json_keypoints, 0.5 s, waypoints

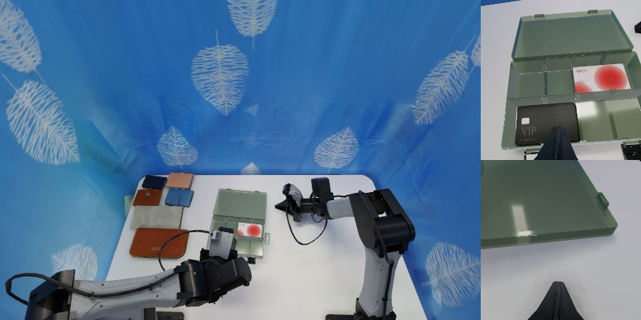R 390 -102 13, 21 87 -45, 95 -28 -11, 0. L 197 92 128, 79 -9 -61, -15 -99 -4, 0. Camera -66 20 864, 63 3 -78, 2 -100 -2
{"right": {"points": [365.1, -205.9, 66.8, 380.7, -98.9, 13.8, 399.8, -104.6, 11.7]}, "left": {"points": [101.7, 103.2, 200.9, 195.0, 82.0, 127.7, 198.0, 101.8, 128.6]}}

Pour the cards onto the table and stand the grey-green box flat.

{"right": {"points": [281.1, -146.6, 154.4, 271.2, -44.9, 86.7, 320.6, -52.6, 86.3]}, "left": {"points": [91.8, 110.6, 197.0, 188.1, 91.4, 127.3, 190.1, 111.3, 127.4]}}
